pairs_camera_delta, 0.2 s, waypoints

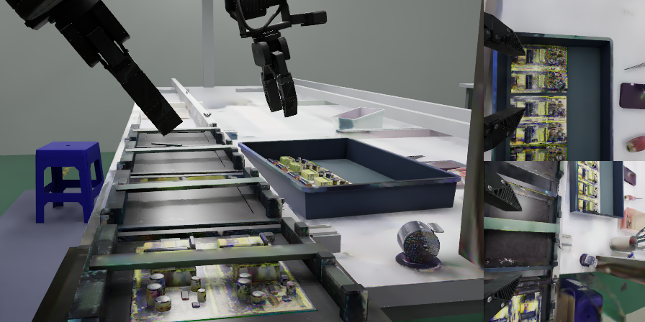R -78 -37 587, 59 75 31, 24 21 -95, 96. L 88 -97 1062, 23 93 27, 26 21 -94, 83. Camera 254, 0 -98 -21

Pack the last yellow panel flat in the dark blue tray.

R: position x=+0 y=-5 z=-11 rotation rx=+0.0 ry=+0.1 rz=+0.0 grip=+12 | L: position x=-6 y=-19 z=-12 rotation rx=-0.6 ry=+0.5 rz=-0.3 grip=+15
